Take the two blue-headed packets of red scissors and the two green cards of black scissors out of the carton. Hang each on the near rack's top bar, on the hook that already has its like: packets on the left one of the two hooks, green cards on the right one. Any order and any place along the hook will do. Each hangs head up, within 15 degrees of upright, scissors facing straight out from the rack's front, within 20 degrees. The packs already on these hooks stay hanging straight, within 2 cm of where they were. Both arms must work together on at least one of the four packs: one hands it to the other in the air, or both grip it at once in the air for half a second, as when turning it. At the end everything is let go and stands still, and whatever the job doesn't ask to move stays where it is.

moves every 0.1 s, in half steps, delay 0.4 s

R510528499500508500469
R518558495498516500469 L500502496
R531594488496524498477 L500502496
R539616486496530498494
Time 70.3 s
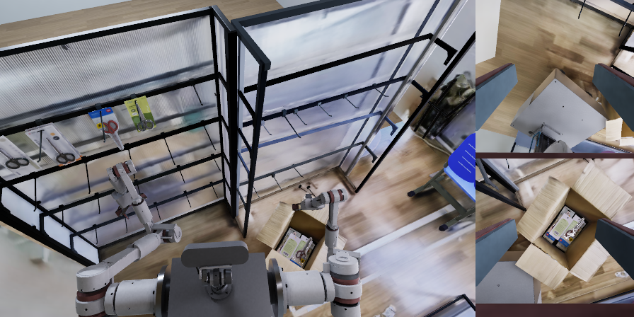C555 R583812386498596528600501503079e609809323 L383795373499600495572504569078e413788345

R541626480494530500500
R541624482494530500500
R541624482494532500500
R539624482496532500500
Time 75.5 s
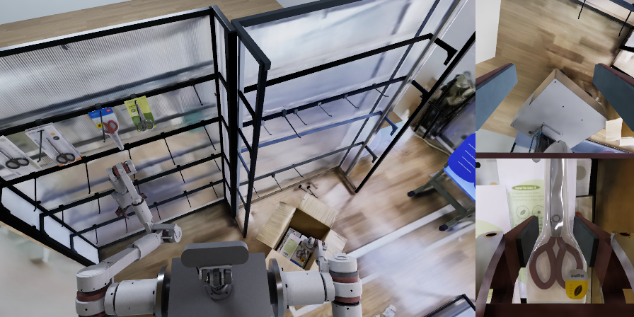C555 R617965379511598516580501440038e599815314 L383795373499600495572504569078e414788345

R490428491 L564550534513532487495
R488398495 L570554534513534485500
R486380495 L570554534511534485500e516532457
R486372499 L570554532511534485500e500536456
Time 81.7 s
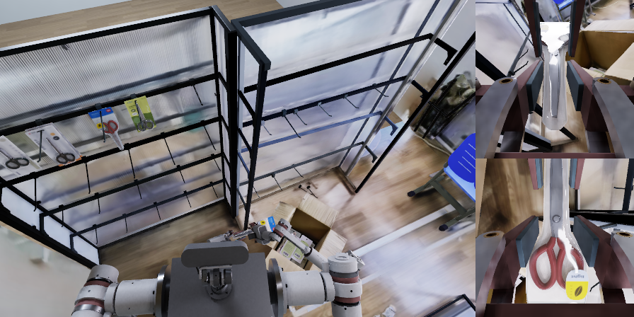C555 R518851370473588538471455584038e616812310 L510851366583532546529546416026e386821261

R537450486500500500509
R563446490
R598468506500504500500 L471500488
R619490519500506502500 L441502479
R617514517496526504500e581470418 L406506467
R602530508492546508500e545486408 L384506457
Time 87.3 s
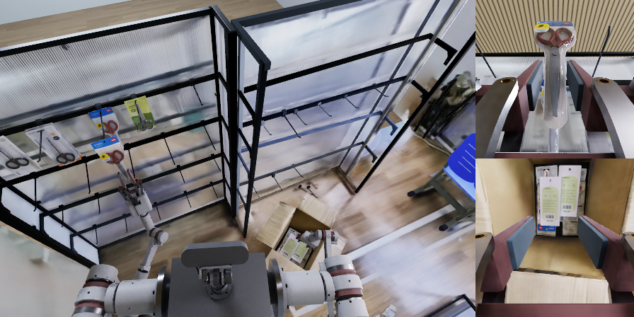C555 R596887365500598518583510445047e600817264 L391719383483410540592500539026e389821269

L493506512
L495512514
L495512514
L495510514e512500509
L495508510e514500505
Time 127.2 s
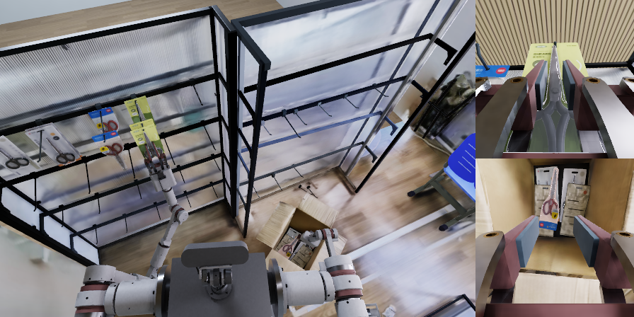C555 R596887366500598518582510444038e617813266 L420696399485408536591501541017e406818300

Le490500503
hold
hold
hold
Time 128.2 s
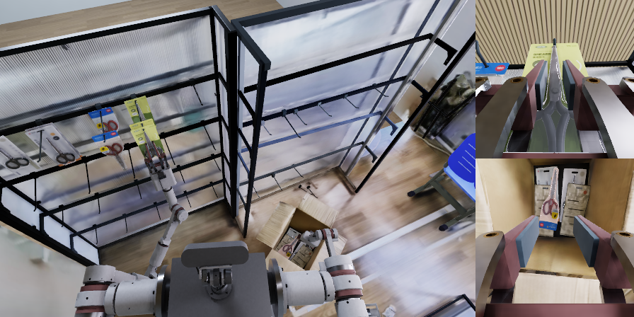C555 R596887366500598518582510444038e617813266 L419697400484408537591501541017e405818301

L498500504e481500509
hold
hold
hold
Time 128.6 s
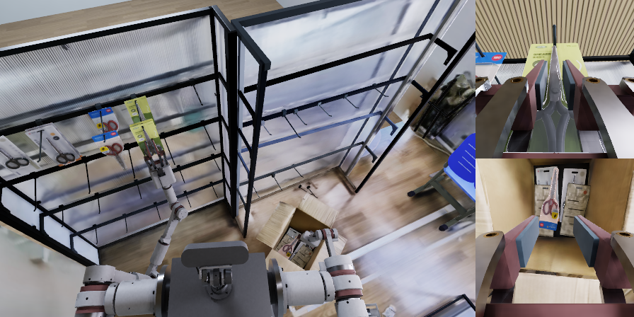C555 R596887366500598518582510444038e617813266 L418698404483409539591501541017e406817302

R503530514502504498513 L500500500500500500524
R504562528504508496513 L500500500500500500524
R504598540504512494509 L507512486500500500520
R505620552506514492500 L512524473e481508475
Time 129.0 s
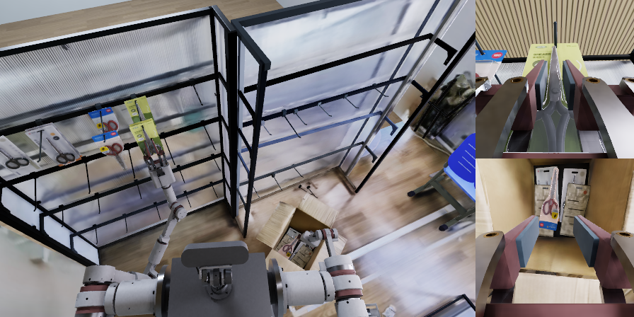C555 R596887366500598518582510444038e616813267 L417698404483409539591501541017e403817303

R503628554506514492500 L518548457e477514453
R503630554506516492500 L523564443
R501626546506512494500 L517592441
R496622536504508496500 L511612443
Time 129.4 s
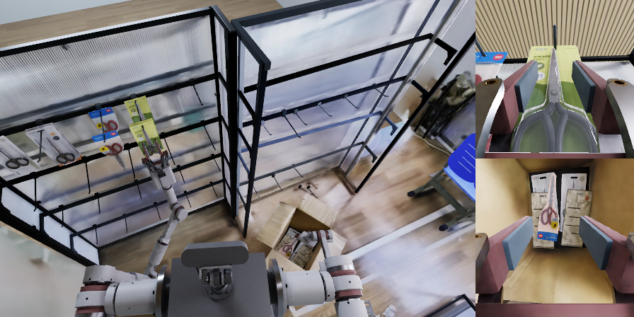C555 R598903372506598521578509438050e611815270 L418699402483409538591500541039e402818301

R497620524 L511622443
R493616520 L509622442e487506411
R495604514 L507612448e499502420
R493592512 L505600454
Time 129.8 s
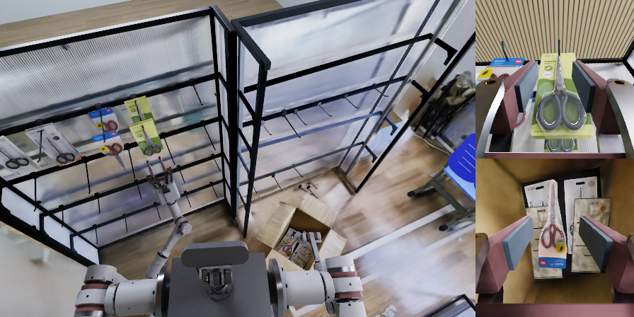C555 R599931383513596526572508431050e601819282 L421714390482409537591499542039e397821288

R495568510 L506574466
R498546508 L505552476
R498520506 L503524488
R498502502 L502508498
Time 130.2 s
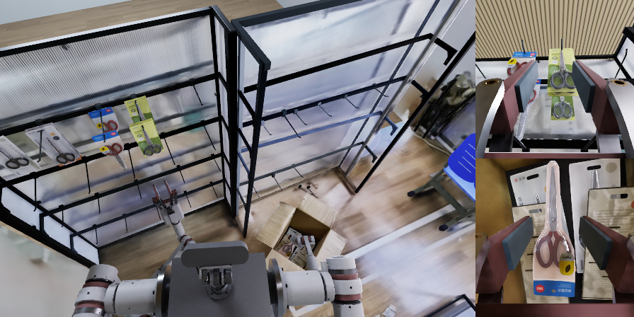C555 R599952386514596526571508430050e595820296 L422736379483409538591500541039e394822273

hold
hold
hold
hold
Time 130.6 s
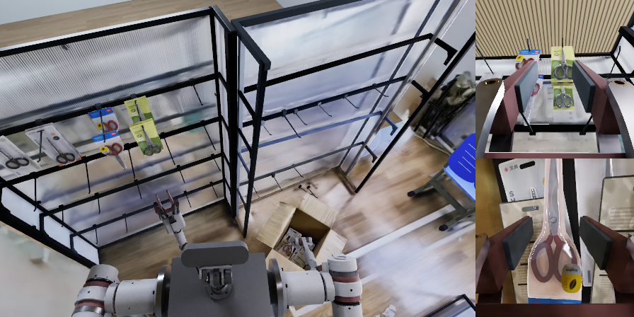C555 R598962388514596526571508430050e591817310 L423747374483409539591500542039e392822268

R496510500
R494520498502502500500
R494522498
R498518502
R500512502
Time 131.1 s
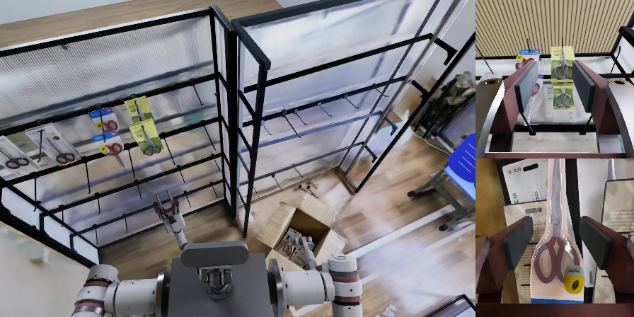C555 R598962388514595526571509430050e591817310 L423747374483409539591500542039e392822268

R498508502
R498504502
hold
hold
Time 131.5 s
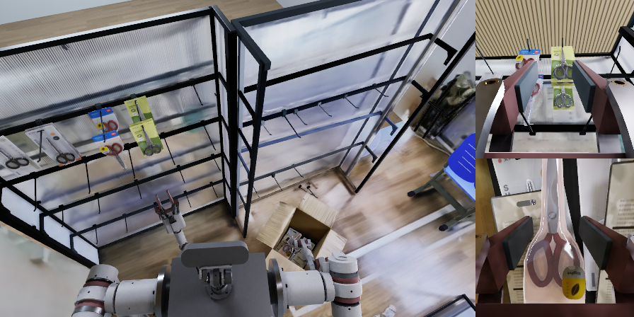C555 R598967387514595526571509430050e588815318 L423747374483409539591500542039e392822268

hold
R500498502500500500460
R500498504500498500460
R500496504500498500460
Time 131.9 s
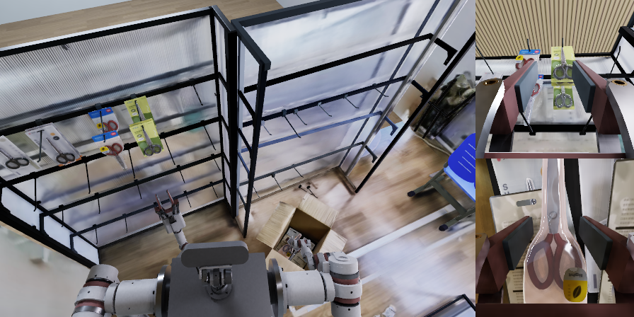C555 R597968387514595526571509430050e587814322 L423747374483409538591500542039e392822268

R500496504500500500460
R500498504500500500460
hold
hold
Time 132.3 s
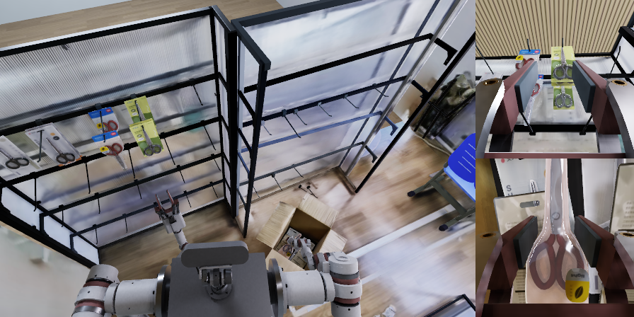C555 R597967388514595527572509431041e587814322 L423747374483409538591500542039e392822268

hold
hold
R498494500 L508512498494504504507
R498486498 L518522495490508507507
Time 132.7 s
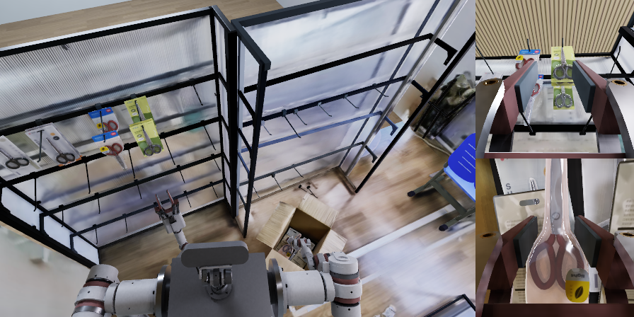C555 R597967387514596526571508431041e588814321 L423747374483409538591500542039e392822267

R500452498 L529538492485512511505
R503426486 L537548490481514515500
R509398488 L541552488481514517500
R511380487 L539552488481516515500
R513374491 L539552490479516515500e475486449
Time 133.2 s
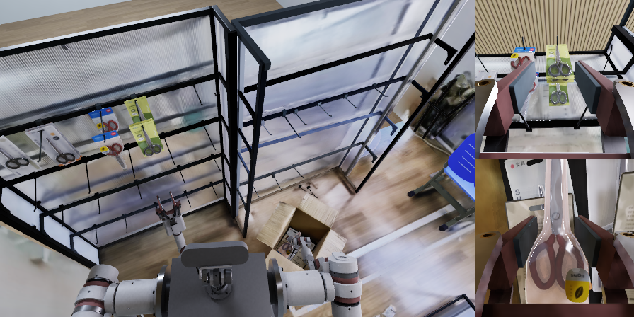C555 R596963389514595526571509431041e589816314 L426751374488411544592506538044e389821264

R513376489 L539552488479516515500e477486449
R513374491 L537552488479514515500
R511374491 L539552488481514517500
R510374493 L539552488481516515500
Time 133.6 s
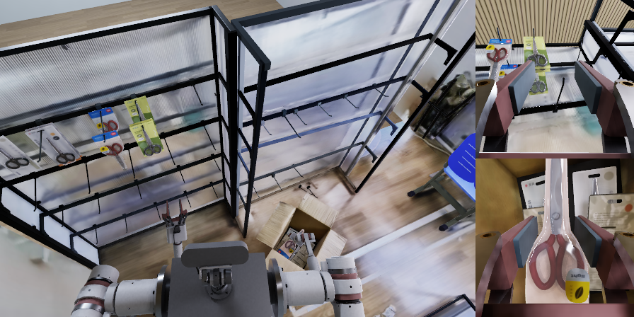C555 R598941387514595526572509431041e597820291 L435761372504418556594522525044e381819255

R510372493 L539552488479516515500
R512372495 L539552488479514515500e478484469
R512372495 L539552488481514515500e482484471
R496378494502488498490 L539552488481516515500
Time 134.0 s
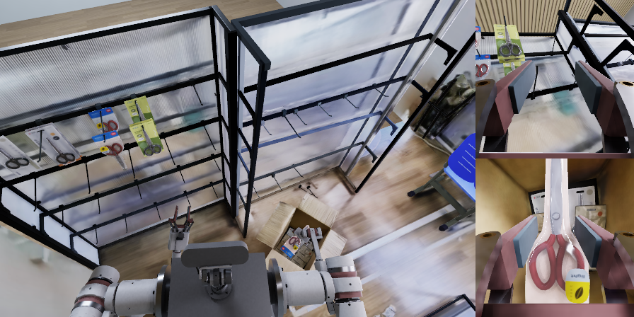C555 R599914385514595526572509431041e604819279 L443772370520428567593535510044e375816246

R482384493502474496490e522494503 L539550488481516515500
R460422492500456492490e524492501 L537550488481514515500
R442458495500444492490 L539550488479514515500
R436472490498440492490 L539550488479516515500
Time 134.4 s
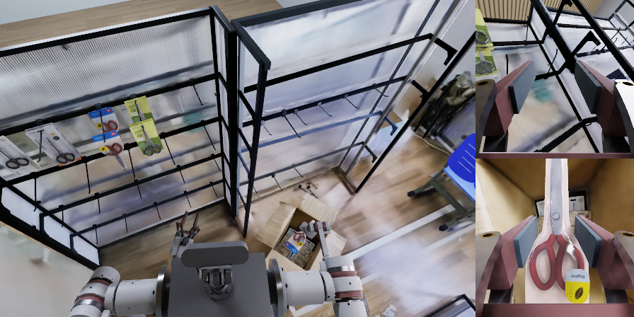C555 R601890383514596526572509431041e609817276 L451782368533440573589544496044e370813241

R438472491498442492490 L537548488481516515500
R438472493500442492490 L537550488481516515500e495492488
R438474493501440490490 L537550488481514515500e499494488
R438474493501440490490 L537550490481514517500
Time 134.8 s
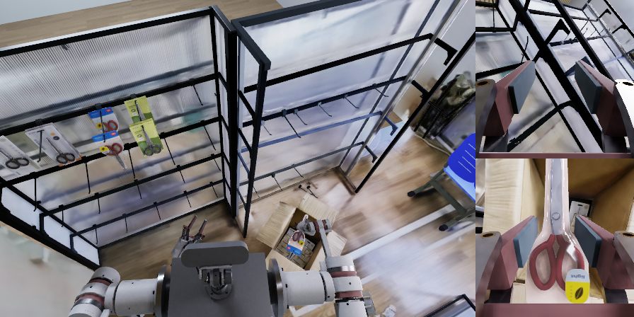C555 R591873380508595530592504461041e615815277 L460795365550458576581553476044e365810238

R436472492500440492490 L539548488481516515500
R436474492500442492490 L537548488481514515500
R436474492500442492490 L537548490481514515500
R436476492503440490490 L539548490481516515500
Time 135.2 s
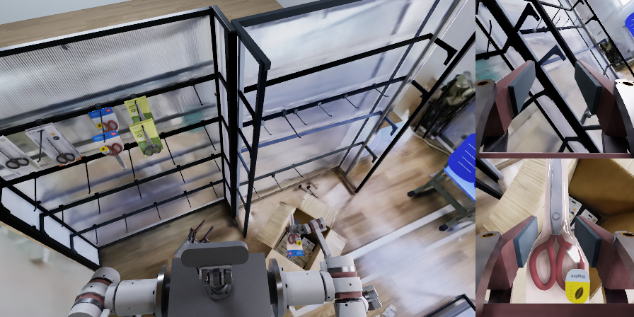C555 R578867378501595532600498505041e621813281 L469806363563477574571557459044e362809237

R436476494507440490490 L539548490481516515500
R432480494511442491490 L539546490481514513500
R432482492513442491490 L539546490481514513500
R432484490512442493490 L539546490481516515500
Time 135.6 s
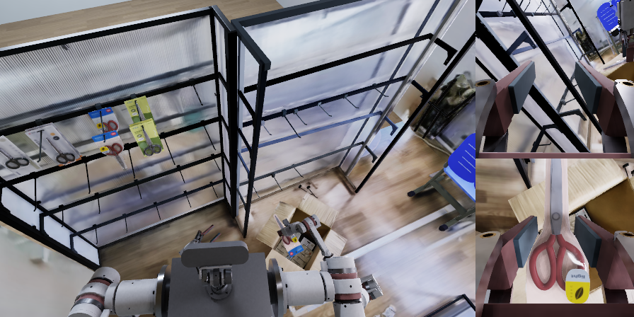C555 R564862376492595530587492549041e624812289 L477818360573496569558558442044e361809239

R434484492512444493490 L537544490481516515500
R434484492513442491490e490500531 L538544494483514513500
R432482492515442491490e488500533 L538544496485512513500e500516566
R428484490514442493490 L538540506489508509500e502516564
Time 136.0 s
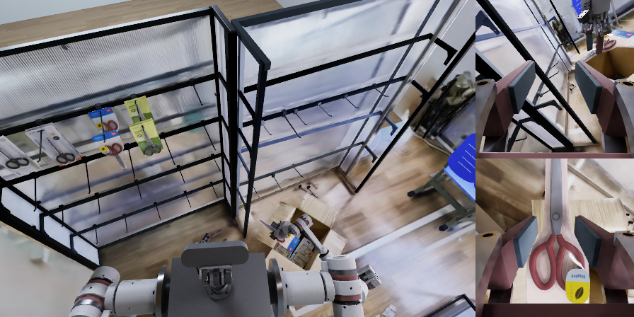C555 R549858374485594532556481580041e625811297 L486829357580514559544553428044e362812245

R430484490512442493490 L535534516496506506500
R438484493512448493490 L531528520
R444486495512452493490 L527522522
R458490496508466494490 L521516517
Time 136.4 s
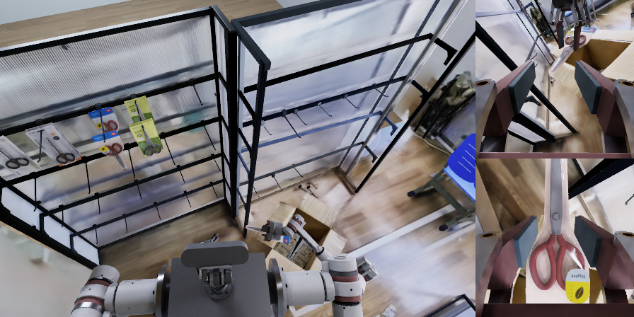C555 R535855373477592533515470594041e625810304 L494838356583529548532547418044e364815255

R470492498506478496490 L515510513
R486496499502488498490e490504503 L506504506
Re492504496
hold
